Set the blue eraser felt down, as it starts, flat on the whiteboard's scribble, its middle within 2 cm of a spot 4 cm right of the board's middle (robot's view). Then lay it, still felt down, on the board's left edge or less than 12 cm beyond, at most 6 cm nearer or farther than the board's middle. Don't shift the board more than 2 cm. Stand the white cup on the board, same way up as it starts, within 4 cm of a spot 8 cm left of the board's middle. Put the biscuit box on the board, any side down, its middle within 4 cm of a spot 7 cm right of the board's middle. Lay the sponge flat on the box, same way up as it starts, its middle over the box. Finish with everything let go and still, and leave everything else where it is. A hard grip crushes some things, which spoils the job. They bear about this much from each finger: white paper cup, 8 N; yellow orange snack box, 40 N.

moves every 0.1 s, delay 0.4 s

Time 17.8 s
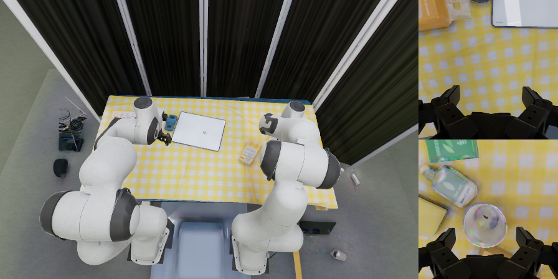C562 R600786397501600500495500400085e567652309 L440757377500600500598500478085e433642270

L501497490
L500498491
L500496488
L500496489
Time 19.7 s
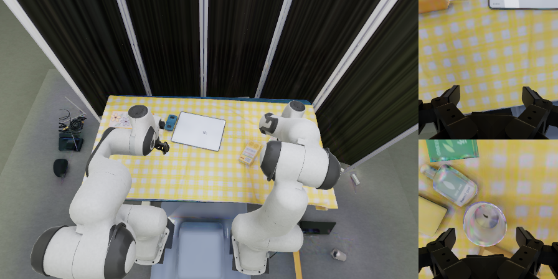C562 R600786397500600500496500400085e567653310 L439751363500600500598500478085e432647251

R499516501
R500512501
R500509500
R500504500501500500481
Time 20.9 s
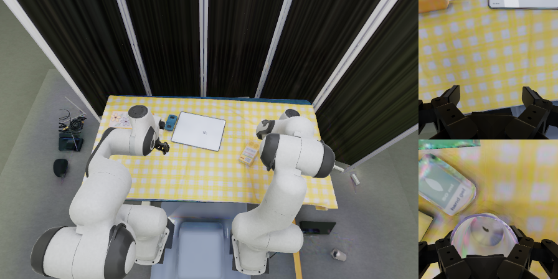C562 R600802397500600500499500400066e569659319 L439751363500600500598500478085e432647251

R500474498
R500473498
R500474498
R500485499
R500496499
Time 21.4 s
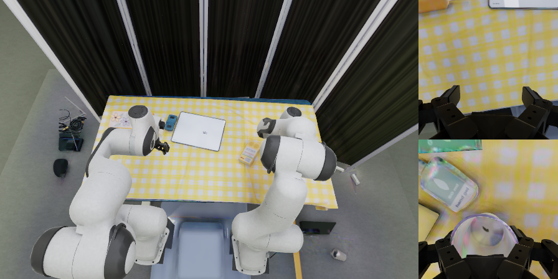C562 R600796398500600501500501400066e569657316 L439751363500600500598500478085e432647251

R500503499
hold
hold
hold
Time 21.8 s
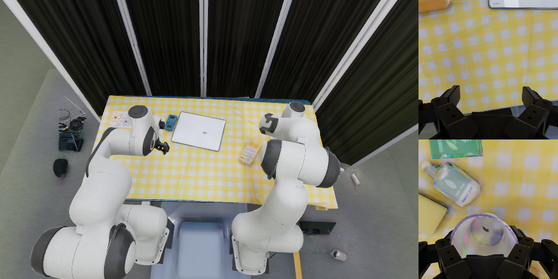C562 R600788397500600501500501400066e567653310 L439751363500600500598500478085e432647251

R486500502499499500500
R473500505499497500500
R463499508500496500500
R466499507500497500500
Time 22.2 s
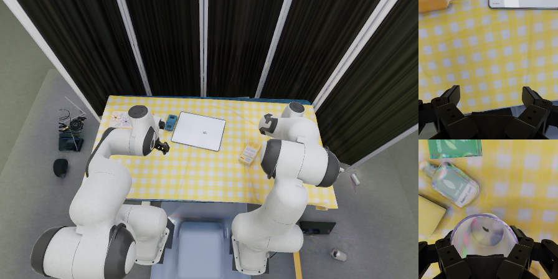C562 R600789397500600500499500400066e567654311 L439751363500600500598500478085e432647251

R470500505500497500500
R469501505500497500500
R467500506500497500500
R468500506500497500500
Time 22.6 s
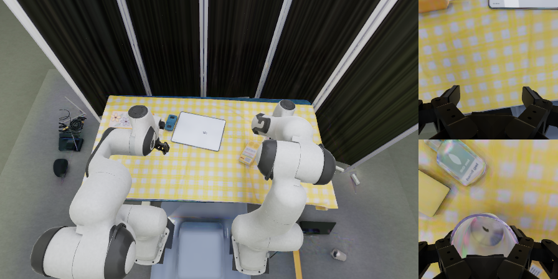C562 R589788400500600500504500400066e564653311 L439751363500600500598500478085e432647251

R468500507500497500500
R468501507500496500500
R468502508500496500500
R469502508500497500500
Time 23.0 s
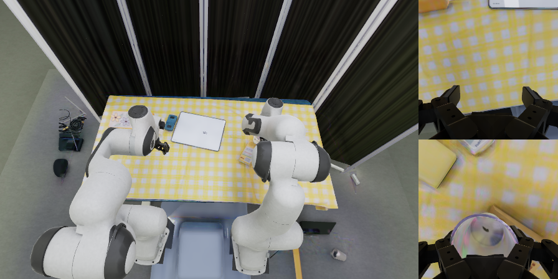C562 R575788403500600500509500400066e561653312 L439751363500600500598500478085e432647251

R468501508500497500500
R467500507499497500500
R467501507499497500500
R469501508500496500500
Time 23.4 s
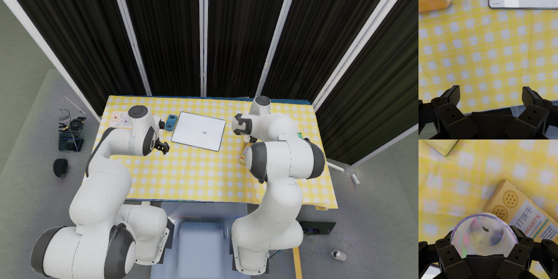C562 R562788406500600500514500401066e557654313 L439751363500600500598500478085e432647251

R469502508500496500500
R468501507500497500500
R467501508499497500500
R467501507499497500500
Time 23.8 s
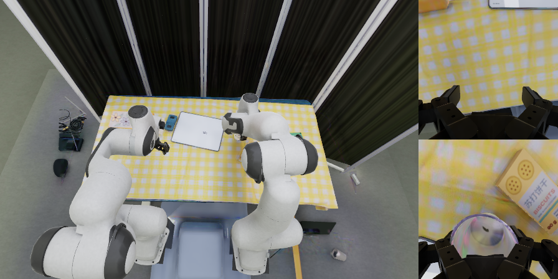C562 R548788409500600500519500402066e554655315 L439751363500600500598500478085e432647251

R468501508500497500500
R469501508500497500500
R468501507500496500500
R468501508499496500500
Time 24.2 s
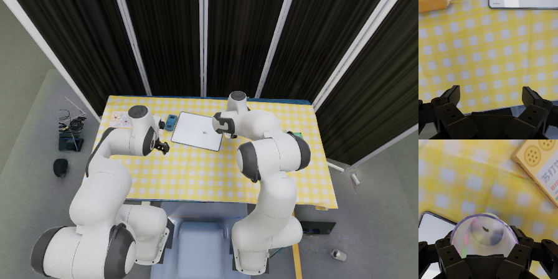C562 R534788412500600500525500403066e550657317 L439751363500600500598500478085e432647251

R467501508500497500500
R468501508500497500500
R468501508500497499500
R467501507499497499500
